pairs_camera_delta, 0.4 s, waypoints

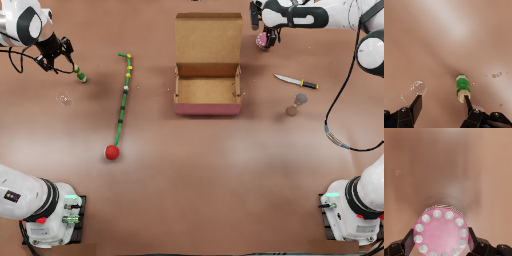R 332 -393 1211, 3 37 93, -2 -93 37, 78. L -502 -240 1052, -2 42 91, 64 -69 34, 65. Camera 1020, -1 -37 -93

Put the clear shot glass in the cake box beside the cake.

R: position x=+3 y=+17 z=-149 rotation rx=-0.2 ry=-1.0 rz=+0.8 grip=-40 | L: position x=-29 y=+98 z=-7 rotation rx=+3.1 ry=-2.7 rz=-10.9 grip=+11
